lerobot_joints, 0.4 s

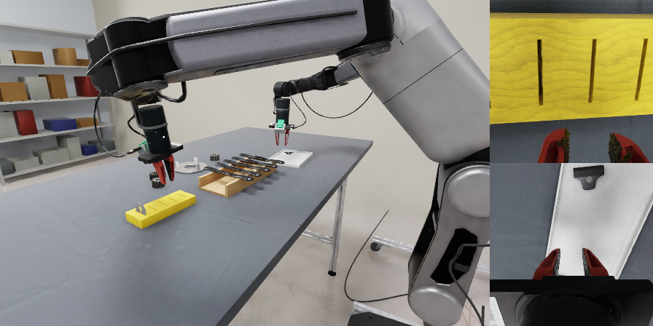R joints 25 121 -58 -17 -83 -42, 368 -340 81, 2 -2 -100, -96 -27 -1, 30. L joints -28 133 -78 5 75 -47, 437 280 95, -3 -16 -99, -13 -98 16, 18. Camera -85 760 353, 48 -82 -30, -86 -51 0
{"right_j1.pos": 24.7, "right_j2.pos": 121.2, "right_j3.pos": -58.1, "right_j4.pos": -17.2, "right_j5.pos": -83.4, "right_j6.pos": -41.7, "right_grip.pos": 31, "left_j1.pos": -27.6, "left_j2.pos": 132.7, "left_j3.pos": -78.4, "left_j4.pos": 5.3, "left_j5.pos": 74.5, "left_j6.pos": -46.6, "left_grip.pos": 19}

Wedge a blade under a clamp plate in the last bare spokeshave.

{"right_j1.pos": 20.1, "right_j2.pos": 115.4, "right_j3.pos": -59.5, "right_j4.pos": -26.7, "right_j5.pos": -85.1, "right_j6.pos": -51.6, "right_grip.pos": 30, "left_j1.pos": -26.6, "left_j2.pos": 131.6, "left_j3.pos": -83.0, "left_j4.pos": 14.4, "left_j5.pos": 80.9, "left_j6.pos": -44.3, "left_grip.pos": 20}
